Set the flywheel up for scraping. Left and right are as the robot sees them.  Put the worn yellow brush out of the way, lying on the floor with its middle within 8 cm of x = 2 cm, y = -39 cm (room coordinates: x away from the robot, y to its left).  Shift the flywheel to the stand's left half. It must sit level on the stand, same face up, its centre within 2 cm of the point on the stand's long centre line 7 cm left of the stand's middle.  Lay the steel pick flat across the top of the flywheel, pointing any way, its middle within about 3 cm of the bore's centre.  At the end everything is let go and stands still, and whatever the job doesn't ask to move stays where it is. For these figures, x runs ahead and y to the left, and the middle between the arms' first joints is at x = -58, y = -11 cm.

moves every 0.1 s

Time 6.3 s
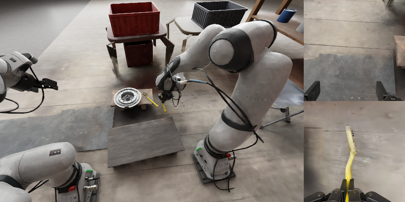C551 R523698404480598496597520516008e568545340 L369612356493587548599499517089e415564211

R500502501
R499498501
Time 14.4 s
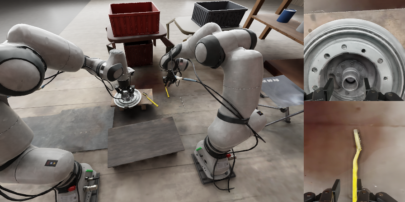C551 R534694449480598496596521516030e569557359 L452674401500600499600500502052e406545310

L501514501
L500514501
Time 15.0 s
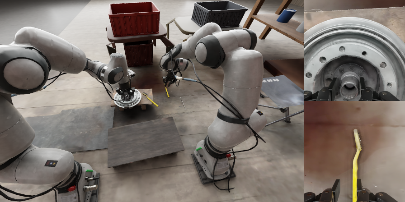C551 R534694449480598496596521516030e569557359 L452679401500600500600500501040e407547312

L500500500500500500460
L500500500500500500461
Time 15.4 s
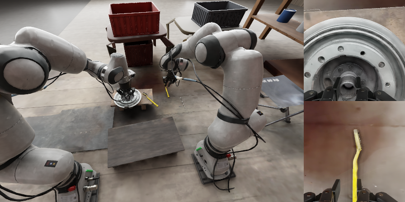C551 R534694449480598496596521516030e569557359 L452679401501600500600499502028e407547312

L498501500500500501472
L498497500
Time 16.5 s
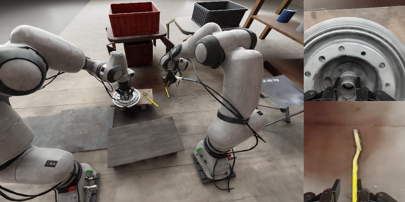C551 R534694449480598496596521516030e569557359 L451677400499600499600501502028e407546310

L500500500500500500490
L500500500500500500490
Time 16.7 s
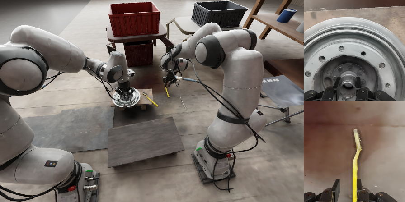C551 R534694449480598496596521516030e569557359 L450677400499600499600501502028e407546311

L499509497
L501505500
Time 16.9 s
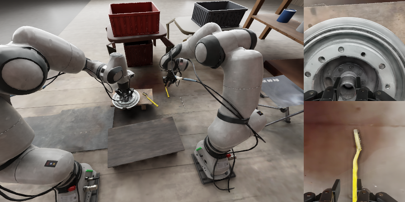C551 R534694449480598496596521516030e569557359 L450679399498600497600502502028e407546311

L503501502
L502501502
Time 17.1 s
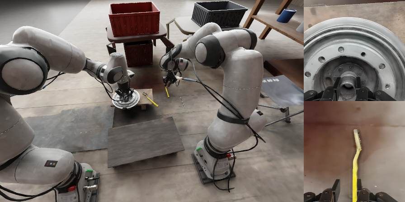C551 R534694449480598496596521516030e569557359 L450679399498600498600502502028e407546311

L502501502
L502500502
L502499502
L502497502
L502496502
L502494502
L502493502502500499490
L502490502
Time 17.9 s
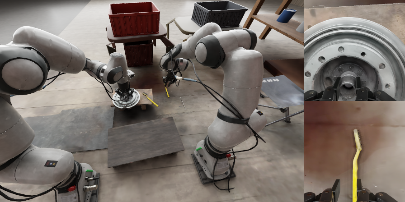C551 R534694449480598496596521516030e569557359 L450678399499600499600501502028e407546311

L501489500
L501487499501501499490
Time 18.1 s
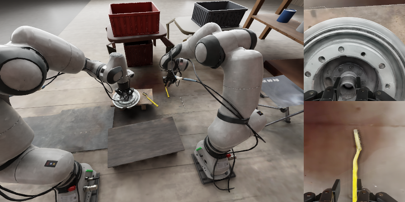C551 R534694449480598496596521516030e569557359 L450678399499600499600501502028e407546310

L501487500
L501487500
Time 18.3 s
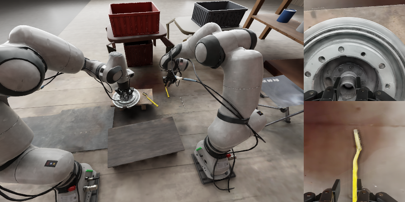C551 R534694449480598496596521516030e569557359 L450677399500600500600500501028e407545309

L500488500
L500489500
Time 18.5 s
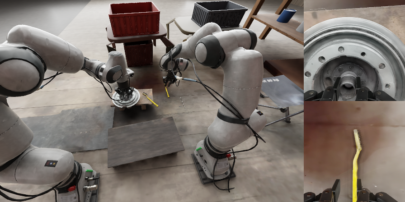C551 R534694449480598496596521516030e569557359 L450676399500600500600500501028e406545309

L501491500
L501492500
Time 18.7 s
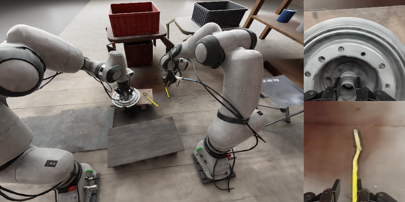C551 R534694449480598496596521516030e569557359 L450675399500600500600500501028e406545309

L501493500
L501493500
L500493500
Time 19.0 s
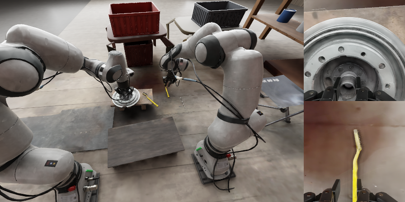C551 R534694449480598496596521516030e569557359 L450675399500600500600500501028e406545308

L500494500
L500497500
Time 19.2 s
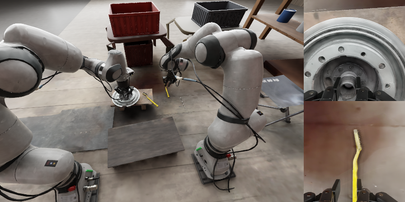C551 R534694449480598496596521516030e569557359 L450674399500600500600500501028e406544308

hold
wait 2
L495500508
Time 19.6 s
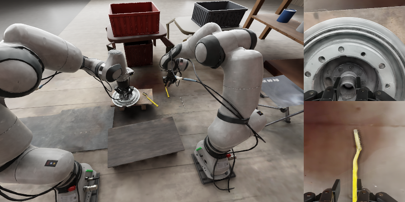C551 R534694449480598496596521516030e569557359 L450674400500600500600500501028e406544308

L489500516
L484500524
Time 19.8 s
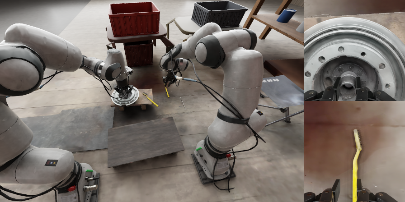C551 R534694449480598496596521516030e569557359 L448674403501600500600499501028e406545310

L482500526
L487507520
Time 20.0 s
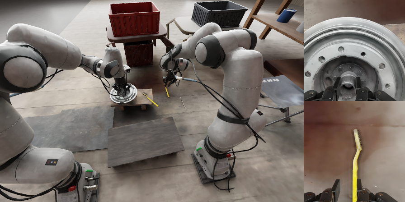C551 R534694449480598496596521516030e569557359 L445674407501600500600499501028e405547312

L491515515
L496517507
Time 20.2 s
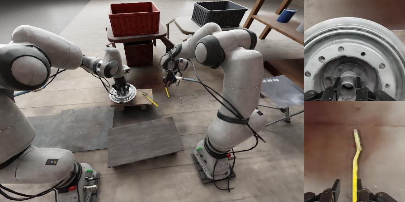C551 R534694449480598496596521516030e569557359 L442677411500600500600500501028e404549316

L499513503
L500504501
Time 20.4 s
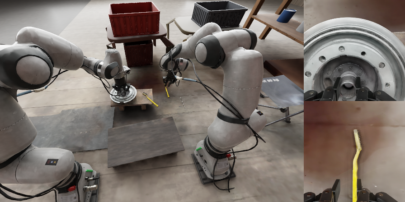C551 R534694449480598496596521516030e569557359 L443679411501600500600499501028e404550317

L499504499
L499503499501500500522
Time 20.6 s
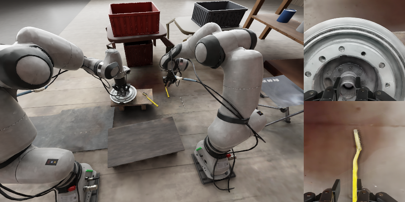C551 R534694449480598496596521516030e569557359 L443679411501600500600499501028e404550317

L499503499501500500522
L499503499501500500524
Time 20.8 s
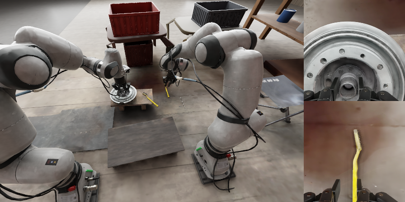C551 R534694449480598496596521516030e569557359 L443677412501600502600499501040e404549316

L499508495499500501516
L500499497499500500506
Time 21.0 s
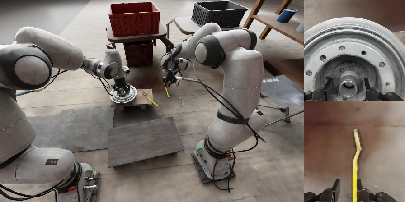C551 R534694449480598496596521516030e569557359 L443678411501600501600499501052e404549316

L500481500
L497458497
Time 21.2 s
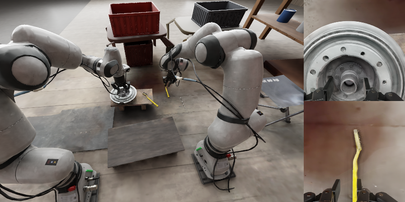C551 R534694449480598496596521516030e569557359 L442673412500600501600500501052e404548314

L495449492
L486450485
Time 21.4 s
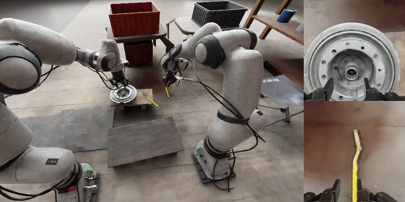C551 R534694449480598496596521516030e569557359 L442664411500600501600500501052e404545309

L479454480
L473460474499500500510
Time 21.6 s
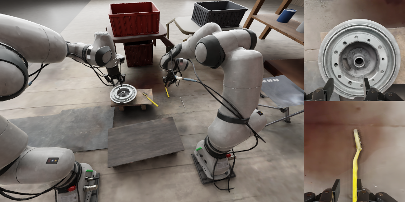C551 R534694449480598496596521516030e569557359 L437654408500600501600500501052e403541301

L472461472500500500510
L471462471500500500517
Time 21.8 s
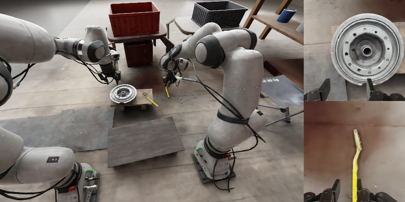C551 R534694449480598496596521516030e569557359 L432645402500600501600500501062e403538292

L470462472500500499509
L470462472499500499516
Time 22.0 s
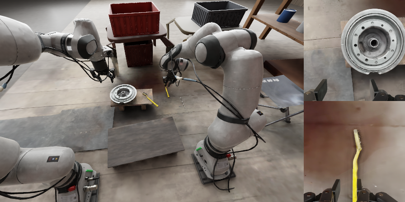C551 R534694449480598496596521516030e569557359 L424634395500600501600500501072e403536280

L470462472499500499509
L471462472499500500516
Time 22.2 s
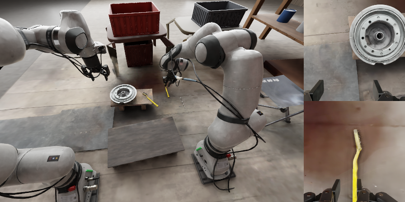C551 R534694449480598496596521516030e569557359 L419628391500600501600500501080e403535274

L471462473500500500509
L472462473500500500507
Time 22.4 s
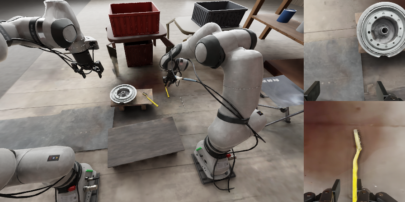C551 R534694449480598496596521516030e569557359 L413619386500600501600500501090e403536266

L471463473
L476469477
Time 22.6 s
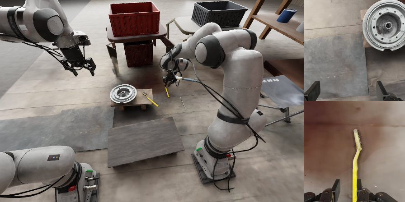C551 R534694449480598496596521516030e569557359 L406609379500600502600500501089e403536259

L480475482
L490489491
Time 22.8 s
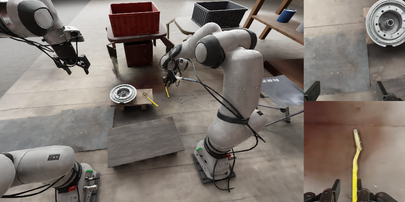C551 R534694449480598496596521516030e569557359 L402604376500600501600500501089e403537256

L496498497
L500504500
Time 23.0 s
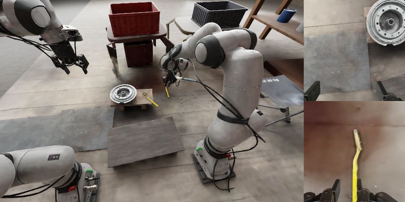C551 R534694449480598496596521516030e569557359 L402604376500600501600500501089e403537255

L500503500
L500502500
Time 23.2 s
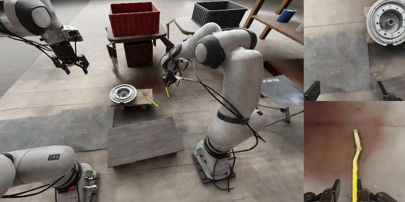C551 R534694449480598496596521516030e569557359 L402604376500600501600500501089e403537255

hold
hold
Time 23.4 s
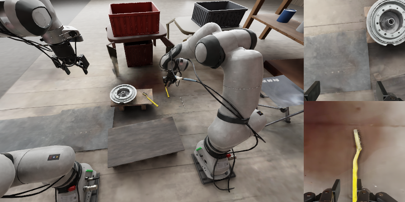C551 R534694449480598496596521516030e569557359 L402604376500600501600500501089e403537255

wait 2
R506500497500501499500e501497498
R519501487501501496500e505491491
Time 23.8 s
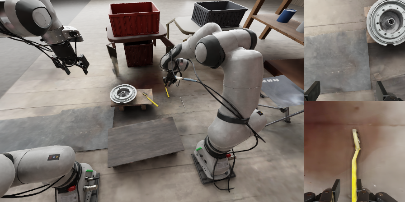C551 R536694448481598496597520516030e569557358 L402604376500600501600500501089e403537255

R537502471501500493500e510483482
R548502456502500491500e515475473
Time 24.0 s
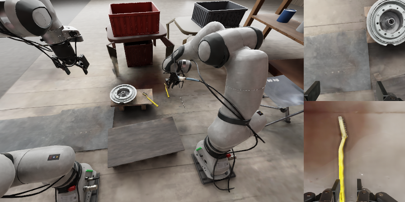C551 R544695442486599497598514516030e571553355 L402604376500600501600500501089e403537255

R553502446502500491500e518473468
R550503440502499491500e519474465
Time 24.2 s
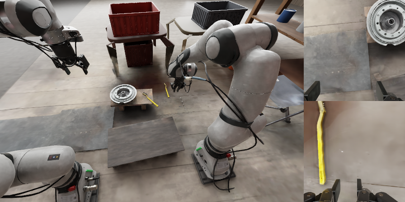C551 R555696430493600498598507516030e575548349 L402604376500600501600500501089e403537255

R543503438502498493500e518477465
R534503443502498495500e517481468
